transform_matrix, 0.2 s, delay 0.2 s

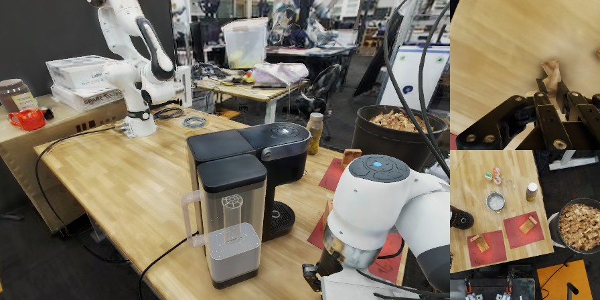R 340 265 15, 0 0 -100, 74 67 0, 17. Camera 264 598 542, 69 -52 -50, -61 -79 -2
matrix: -0.674 0.739 -0.002 0.340 0.739 0.674 -0.003 0.265 0.000 -0.004 -1.000 0.015; gripper: 0.017

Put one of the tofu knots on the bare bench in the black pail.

matrix: -0.675 0.738 -0.001 0.341 0.738 0.675 -0.001 0.261 0.000 -0.001 -1.000 0.043; gripper: 0.000
